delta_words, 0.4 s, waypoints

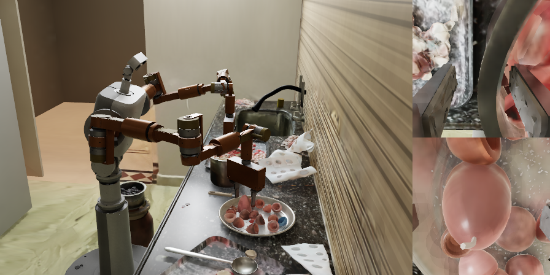R 151 758 1384, 0 100 0, 69 0 -72, 74. L 105 682 1728, -1 100 0, -13 0 -99, 30. Camera 817, 0 34 94, 100 0 0

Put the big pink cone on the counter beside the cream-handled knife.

R down 15 close 5 L down 13 tipright 1 close 1
